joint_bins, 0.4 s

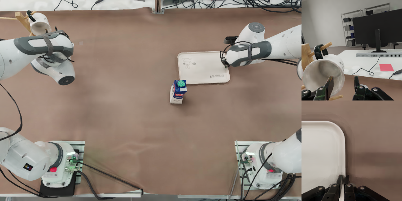R joints 12 27 -3 -127 0 155 8, 540 -435 20, 0 0 -100, 3 -100 0, 6. L joints -29 2 21 -145 137 126 -151, 614 550 267, 89 43 -15, 41 -90 -12, 40. Camera -38 29 1052, 32 1 -95, 0 -100 -1

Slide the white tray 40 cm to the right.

128 128 128 129 128 126 128 119 128 128 128 128 128 128 128 119
